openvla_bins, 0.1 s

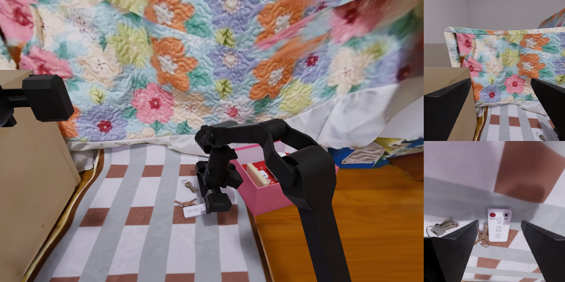R -18 184 694, -23 85 48, 25 53 -81, 62. L -303 -94 368, -12 -57 81, 99 -6 11, 86. Camera 569, 0 -84 -55

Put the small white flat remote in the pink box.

127 128 128 129 128 128 185 128 128 128 128 128 128 255
